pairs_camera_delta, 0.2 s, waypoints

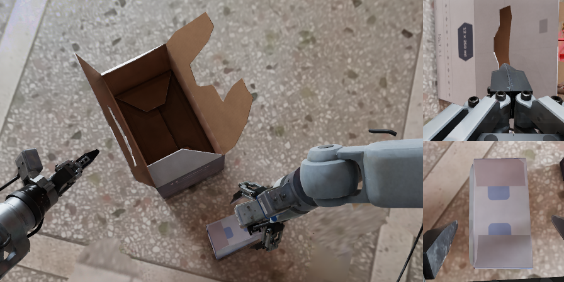R 60 172 1186, -45 39 80, -38 -90 22, 96. L -218 23 1086, 51 -50 70, 54 -45 -71, 0. Camera 1329, 0 -24 -97

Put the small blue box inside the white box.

R: grip=+1 | L: position x=-10 y=-15 z=+3 rotation rx=+0.6 ry=+0.0 rz=-0.9
